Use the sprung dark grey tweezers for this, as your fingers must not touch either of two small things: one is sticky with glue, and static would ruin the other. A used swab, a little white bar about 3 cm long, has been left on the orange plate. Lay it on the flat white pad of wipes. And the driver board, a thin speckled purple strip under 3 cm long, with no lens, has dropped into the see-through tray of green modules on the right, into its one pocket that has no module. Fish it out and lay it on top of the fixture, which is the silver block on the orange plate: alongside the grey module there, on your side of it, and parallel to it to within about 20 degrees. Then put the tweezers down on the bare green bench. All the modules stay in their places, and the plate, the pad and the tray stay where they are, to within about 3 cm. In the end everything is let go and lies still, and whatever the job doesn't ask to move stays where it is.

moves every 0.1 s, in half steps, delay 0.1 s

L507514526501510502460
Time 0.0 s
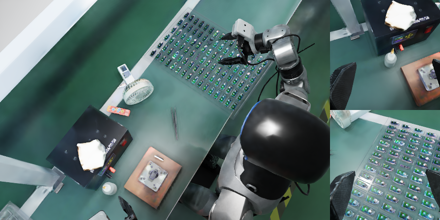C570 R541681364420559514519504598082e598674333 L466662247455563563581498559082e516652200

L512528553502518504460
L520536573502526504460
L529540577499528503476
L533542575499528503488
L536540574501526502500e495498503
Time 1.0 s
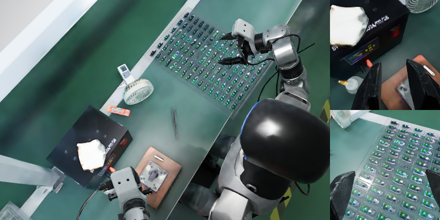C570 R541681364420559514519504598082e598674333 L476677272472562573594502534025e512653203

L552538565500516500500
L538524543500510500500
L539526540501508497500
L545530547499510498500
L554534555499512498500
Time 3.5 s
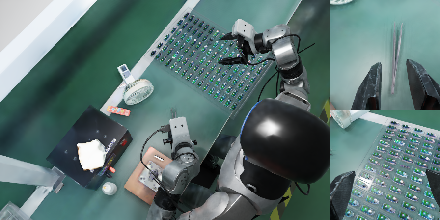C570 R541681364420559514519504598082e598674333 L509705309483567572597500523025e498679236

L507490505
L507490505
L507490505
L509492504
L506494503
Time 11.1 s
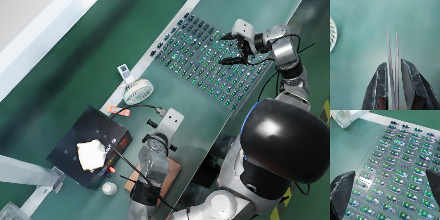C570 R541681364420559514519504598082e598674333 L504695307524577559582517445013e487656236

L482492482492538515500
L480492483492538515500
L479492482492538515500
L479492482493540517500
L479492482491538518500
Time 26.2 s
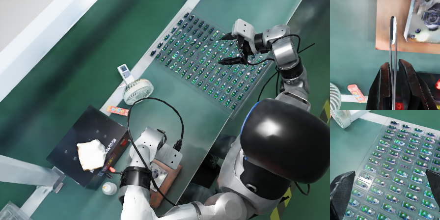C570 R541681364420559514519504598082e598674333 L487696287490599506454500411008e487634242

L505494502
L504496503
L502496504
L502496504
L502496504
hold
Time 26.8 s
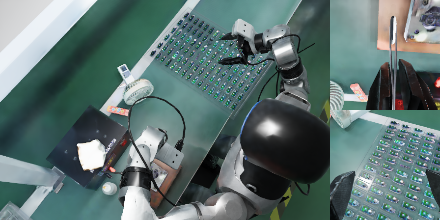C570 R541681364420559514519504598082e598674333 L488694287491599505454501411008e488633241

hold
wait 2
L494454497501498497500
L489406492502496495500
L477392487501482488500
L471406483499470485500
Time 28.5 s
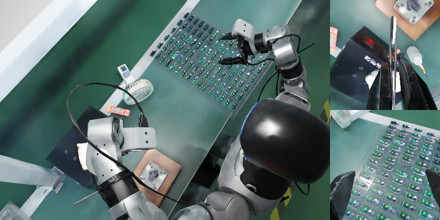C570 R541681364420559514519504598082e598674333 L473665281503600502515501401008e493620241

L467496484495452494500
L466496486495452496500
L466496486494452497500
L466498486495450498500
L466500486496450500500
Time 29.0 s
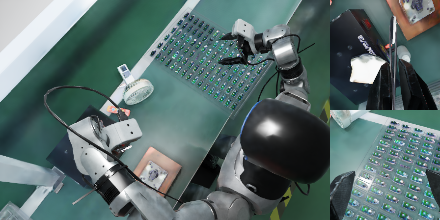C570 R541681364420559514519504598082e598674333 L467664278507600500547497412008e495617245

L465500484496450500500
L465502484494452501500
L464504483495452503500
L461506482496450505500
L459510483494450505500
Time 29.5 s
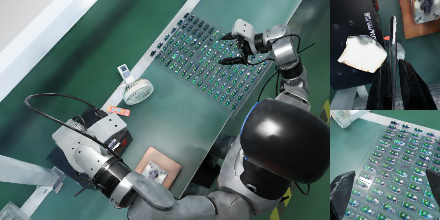C570 R541681364420559514519504598082e598674333 L462664277507600499573494432008e495617250

L458512484495450507500
L456512485496450509500
L456514485497460511500
L460514487498474510500
L465510489498484510500e485526501
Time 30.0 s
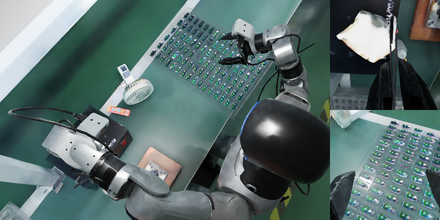C570 R541681364420559514519504598082e598674333 L455667275505600498590495457007e493621254

L470506491497488508500e488522502
L472502490496490509500
L473502487497490508500
L475506486497490506500
L476506488497490506500
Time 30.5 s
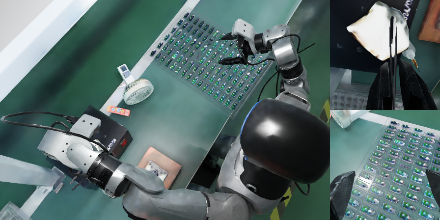C570 R541681364420559514519504598082e598674333 L451670275502600499593498463007e491625255

L481502490497492506500
L485500488497494506500
L489498488497494504500
L491498487497496504500
L491498487496496505500
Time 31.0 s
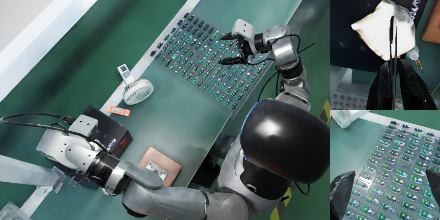C570 R541681364420559514519504598082e598674333 L449670276501600499594499465007e491626257

L491498487496496505500
L493498490
L495496494
L495496496
L497496499
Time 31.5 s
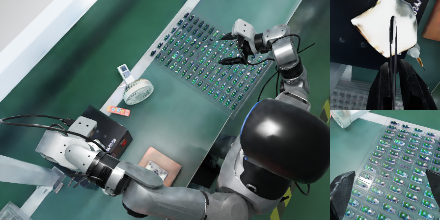C570 R541681364420559514519504598082e598674333 L448671274499600498594500466007e491626257

hold
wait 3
L500508500
L498516501
L501520502
L502518499
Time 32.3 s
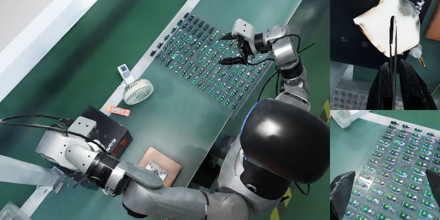C570 R541681364420559514519504598082e598674333 L447671274498600498594501466007e490626256

L504522498
L502522499e492514489
L502518499e492516489
L502514499
L505510504
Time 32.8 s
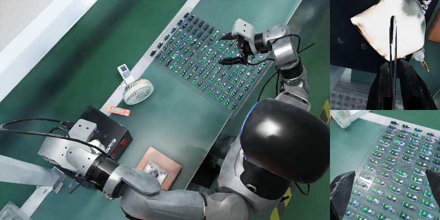C570 R541681364420559514519504598082e598674333 L447674274498600498595501467007e490628255

L505510502
L503508501
L503508501
L502506499
L502506499
L502506499
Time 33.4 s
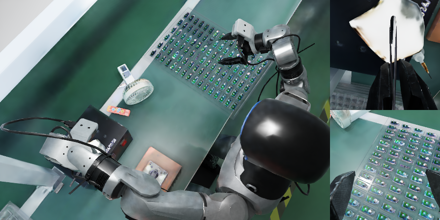C570 R541681364420559514519504598082e598674333 L448675274498600498594501467007e489628254

L502504499
L502504499
L502504499
L502504499
hold
hold
L502502499499500498504
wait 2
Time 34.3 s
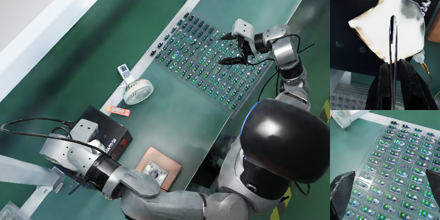C570 R541681364420559514519504598082e598674333 L448676274499600498594500467009e489628254

L497494504
L497492504
L497494504
L499496503
L499496503
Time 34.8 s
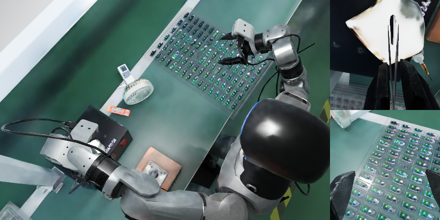C570 R541681364420559514519504598082e598674333 L448676274499600498594500467011e489629254

L498496501
hold
hold
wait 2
L500488500
L500474500
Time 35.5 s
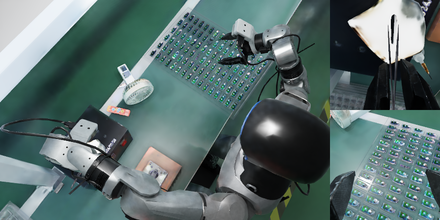C570 R541681364420559514519504598082e598674333 L448676274499600498595500467011e489628255

L507454517507496505500
L512442532514492509500
L528448549523486509500
L536460556528482510500
L548480563532480506500
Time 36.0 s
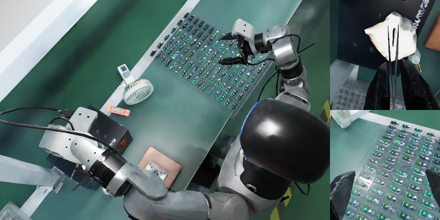C570 R541681364420559514519504598082e598674333 L450664281492599508596510472011e492622254

L554496564534480505500
L560512563534484500500
L565518563532488501500
L550518548522494500500e491512478
L550520548524496499500e485522481
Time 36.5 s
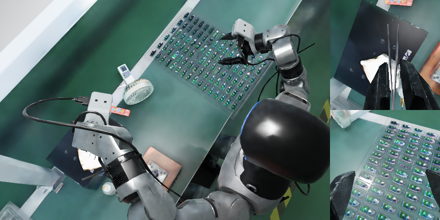C570 R541681364420559514519504598082e598674333 L461663294485594531598519490011e496616247

L551522555528496501500
L556520552527498500500
L559524553525500496500
L560528554527498495500
L560530554529498494500
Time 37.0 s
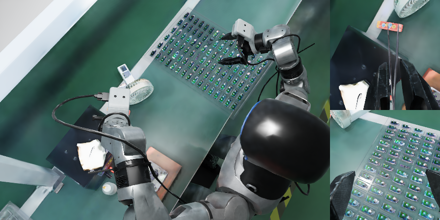C570 R541681364420559514519504598082e598674333 L470669304482587546598521498011e492621244

L563528555530498493500e478546496
L563530555530496493500e476552501
L560524554530496493500
L561518556529494494500
L563526555527490491500
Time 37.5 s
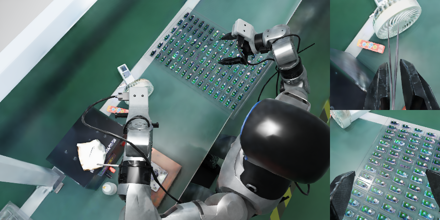C570 R541681364420559514519504598082e598674333 L481679314483578560598517507011e488631244

L561528552524488490500
L555524550524482490500
L555514553525478492500
L540502542521480493500
L532502535517474493500
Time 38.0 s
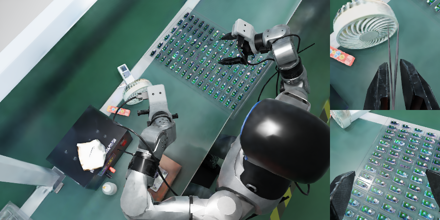C570 R541681364420559514519504598082e598674333 L494691324481573566598507521011e486650252

L533510533513468491500
L541522531510462488500
L528518524506458490500
L521518518501458493500
L520524512496458493500e547562543
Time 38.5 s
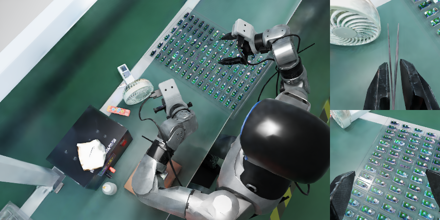C570 R541681364420559514519504598082e598674333 L502696332468571563589500545011e491663263

L518526509494458492500e553562542
L511518508496460493500
L498504505499472498500
L501508502498480496500
L503512501498486496500
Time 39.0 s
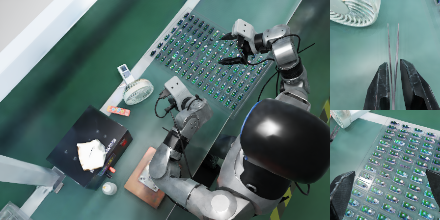C570 R541681364420559514519504598082e598674333 L505702333456576548575501567011e500672271

L511514503500488496500e529526508
L510514502500490496500e530528505
L508508503501492497500
L502504504500492500500
L509506504501492497500
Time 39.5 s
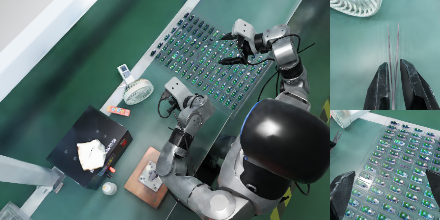C570 R541681364420559514519504598082e598674333 L506706334453578541569503573011e505676273

L509504504503494496500
L508500503
L507498501
L510496502
L512496501
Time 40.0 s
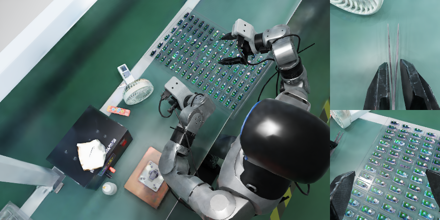C570 R541681364420559514519504598082e598674333 L506708334452579538566503575011e506676274

L510494502
L505494502
L503496501
hold
hold
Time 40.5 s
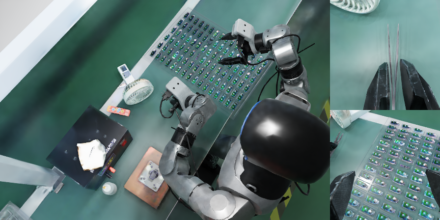C570 R541681364420559514519504598082e598674333 L507707334453579540566502575011e507676274

hold
hold
L500510500
L500518500
L498516501
L498516501
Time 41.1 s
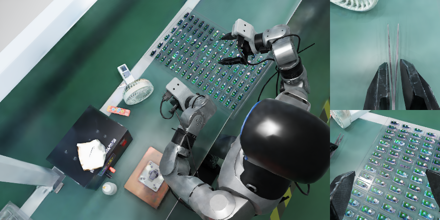C570 R541681364420559514519504598082e598674333 L507708334453579540566501575011e507677273

L500518500
L499516498e513516495
L499516498e513516495
L496512500
L494510501
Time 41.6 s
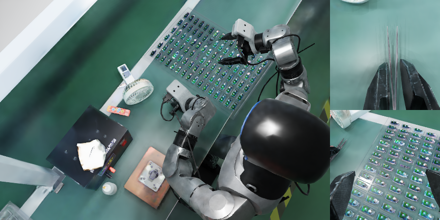C570 R541681364420559514519504598082e598674333 L507711334453579540566501575011e509680273

L498512501
L500510500
L502506499
L502504499
L501504497
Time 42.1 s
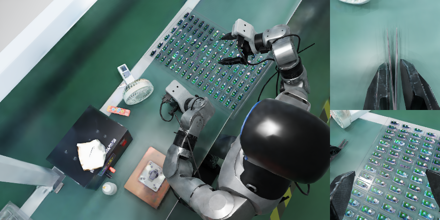C570 R541681364420559514519504598082e598674333 L507712334453578540566501575011e509680273

L502504499
L502504499
L501504497
hold
hold
hold
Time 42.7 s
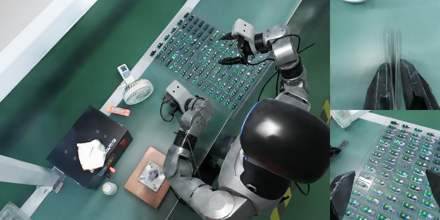C570 R541681364420559514519504598082e598674333 L507713334453579540566502575011e509680272

hold
L500500500500500500515
L500500500500500500515
L498500501500500500508
hold
hold
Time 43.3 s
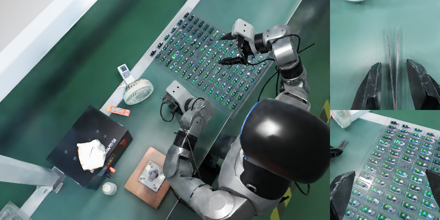C570 R541681364420559514519504598082e598674333 L507713334453579540566502575025e509680272

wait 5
L500476500
L500454500
L490444480509506500500
L477448460518510500500
L478456457521510501500
L481462456522518500500
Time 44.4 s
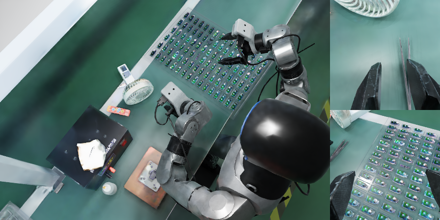C570 R541681364420559514519504598082e598674333 L502705329452576544568499574025e504679267

Re511492499 L477468447521522501500
Re512490498 L472472442519522501500
L483468446514528502500
L481468442510528502500
L481470442507528501500
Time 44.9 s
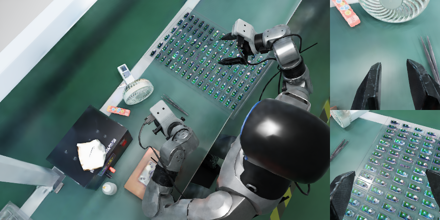C570 R541681364420559513519504598082e599673333 L495699316458569559578493563025e496677248

L482470439503530501500
L483468437498532501500
L487472444496528500500e499448428
R484514479498502501460 L489474445493528499500e504426430
R467528459497506504460 L487472444490528498500
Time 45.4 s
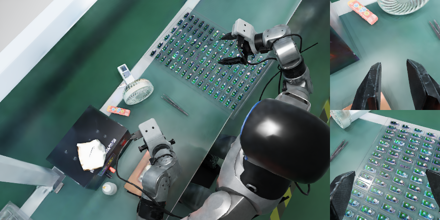C570 R541681364420559514520503598075e599674332 L490694302471570565589496545025e493665228

R462534448496506505460 L482474444488524499500
R461538446498506501475 L492478446488524495500
R461542446500508500487 L482474439489524497500
R464540449500510500500 L473472440491520500500
R470540450505510497500 L472468438494522501500
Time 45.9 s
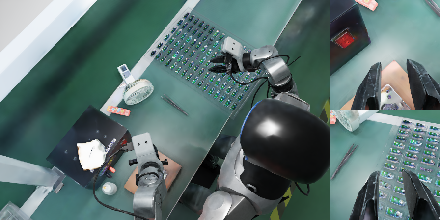C570 R533689354419556519526506596024e594682327 L487689288486576563597497525025e497647215

R469542437511504494500 L470464434496522500500
R467538432512500501500 L465458437497520504500
R466534439515502503500 L468452442503522505500
R467530450517506502500 L471452441505520504500
R471528452517508502500 L471460436505518502500
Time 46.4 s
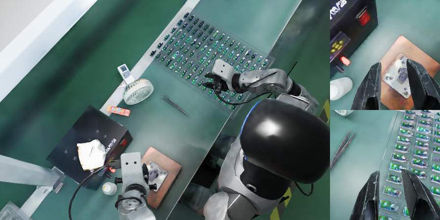C570 R530700347426559532535494594024e603679321 L483681273497579561600497509025e509630210

R464522453506514503500 L472462433508516503500
R459518456501520502500 L469462428506512503500
R456516455496520502500 L470462425506508503500
R462520452491518496500 L471466423505504502500
R466516461491516496500 L474470424504500503500
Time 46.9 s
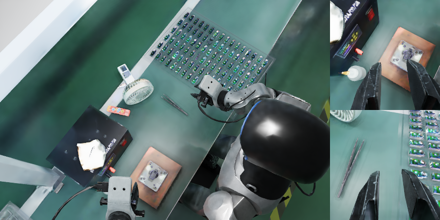C570 R521703340430555546549490587024e595685320 L479672260505574567600499494025e516625209

R466510466489512497500e440528484 L476474432504498503500
R474510471492510497500e457516491 L478480441503498501500
R471508470490508498500 L481488460
R471506470489508501500 L486492478
R474504473492504502500 L490496489
